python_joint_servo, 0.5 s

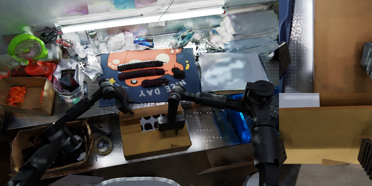R joints -7 77 -12 -81 99 83 60, 382 -184 195, -27 -2 -96, 12 -99 -1, 73. L joints -134 -92 146 -81 -52 87 19, 543 40 212, -7 -42 -90, -98 -13 14, 73. Camera 53 -19 1314, 47 0 -88, -2 -100 -2
right.servo_j([-0.125, 1.347, -0.211, -1.411, 1.732, 1.444, 1.041])
right.gripper.move(0.073)
left.servo_j([-2.333, -1.609, 2.557, -1.412, -0.902, 1.517, 0.335])
left.gripper.move(0.073)

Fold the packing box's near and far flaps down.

right.servo_j([-0.134, 1.352, -0.214, -1.399, 1.723, 1.437, 1.034])
right.gripper.move(0.072)
left.servo_j([-2.255, -1.614, 2.552, -1.486, -0.831, 1.541, 0.307])
left.gripper.move(0.072)
